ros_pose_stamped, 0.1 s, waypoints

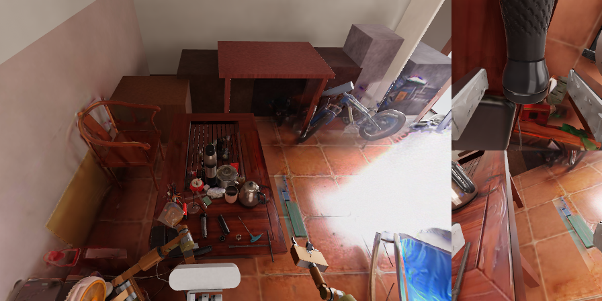R 429 -470 102, 92 0 -39, -14 -94 -31, 84. L 413 121 34, 0 0 -100, -96 -28 1, 52. Camera -40 -24 1272, 70 -5 -71, -4 -100 3
right_pose: {position: {x: 0.4290, y: -0.4704, z: 0.1017}, orientation: {x: -0.821, y: 0.145, z: -0.544, w: 0.094}}
right_gripper: {position: 0.0837}
left_pose: {position: {x: 0.4128, y: 0.1208, z: 0.0336}, orientation: {x: 0.799, y: -0.601, z: -0.001, w: 0.003}}
left_gripper: {position: 0.0521}

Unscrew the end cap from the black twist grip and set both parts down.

right_pose: {position: {x: 0.4308, y: -0.4718, z: 0.1016}, orientation: {x: -0.821, y: 0.145, z: -0.544, w: 0.093}}
left_pose: {position: {x: 0.4130, y: 0.1211, z: 0.0312}, orientation: {x: 0.795, y: -0.606, z: 0.003, w: -0.001}}
left_gripper: {position: 0.0505}
